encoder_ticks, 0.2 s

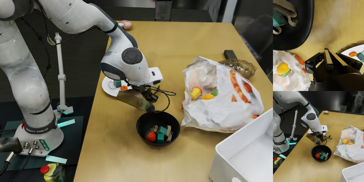R joints 24 -8 -20 -154 39 158 -85, 456 58 28, 22 31 -92, -80 60 1, 5. Camera 322 -704 752, 9 76 -65, 99 -11 1
2322,1956,1822,298,2489,3841,1086,5

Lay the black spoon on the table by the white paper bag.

2335,1987,1811,316,2538,3849,1034,4
